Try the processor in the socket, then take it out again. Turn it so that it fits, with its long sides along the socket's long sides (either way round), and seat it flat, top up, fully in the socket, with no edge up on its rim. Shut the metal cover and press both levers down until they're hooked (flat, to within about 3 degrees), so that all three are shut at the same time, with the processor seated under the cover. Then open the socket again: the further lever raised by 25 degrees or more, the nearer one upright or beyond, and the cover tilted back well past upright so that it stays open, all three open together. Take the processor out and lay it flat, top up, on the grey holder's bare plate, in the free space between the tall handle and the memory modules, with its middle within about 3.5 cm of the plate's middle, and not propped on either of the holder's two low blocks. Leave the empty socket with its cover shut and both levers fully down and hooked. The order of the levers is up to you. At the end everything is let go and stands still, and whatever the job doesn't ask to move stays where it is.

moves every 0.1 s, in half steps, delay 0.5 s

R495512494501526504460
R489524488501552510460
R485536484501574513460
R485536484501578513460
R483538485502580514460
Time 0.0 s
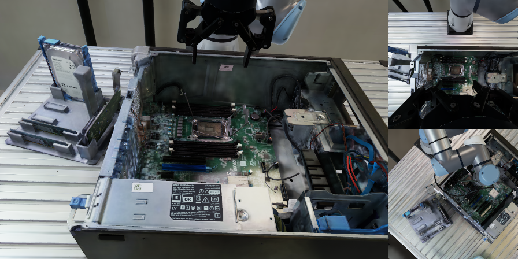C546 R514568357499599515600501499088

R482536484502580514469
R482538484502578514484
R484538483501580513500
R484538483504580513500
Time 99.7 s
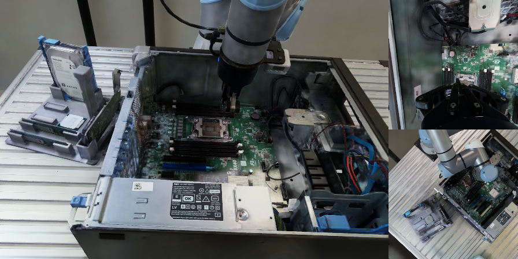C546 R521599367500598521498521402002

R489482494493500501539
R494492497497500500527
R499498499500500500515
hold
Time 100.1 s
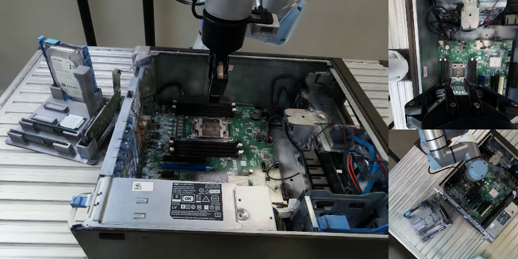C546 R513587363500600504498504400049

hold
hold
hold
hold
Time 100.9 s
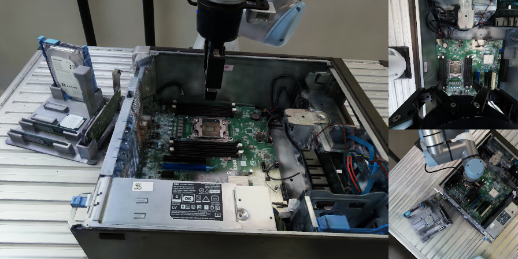C546 R512585362500600500498500400088

hold
hold
hold
hold
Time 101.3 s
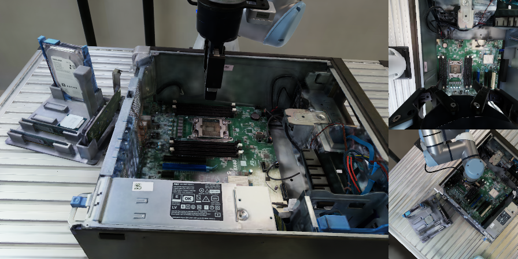C546 R512585362500600500498500400088

hold
hold
hold
hold
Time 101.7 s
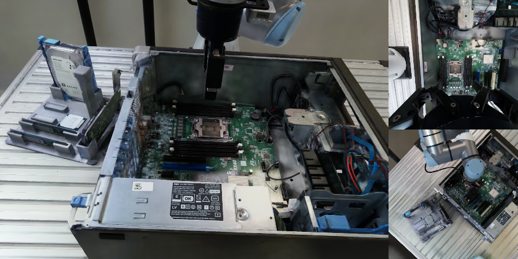C546 R512585362500600500498500400088

done
